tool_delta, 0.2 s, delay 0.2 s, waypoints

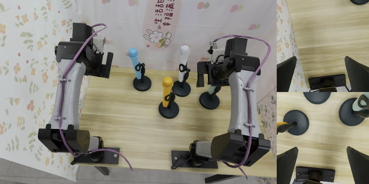R 314 600 436, -5 85 52, 100 2 7, 87. L -164 567 458, 10 84 54, 98 0 -18, 87. Camera 857, 1 84 55, 100 -2 0

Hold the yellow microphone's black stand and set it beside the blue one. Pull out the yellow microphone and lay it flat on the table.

R481478526516510484500 L493560511484512510500
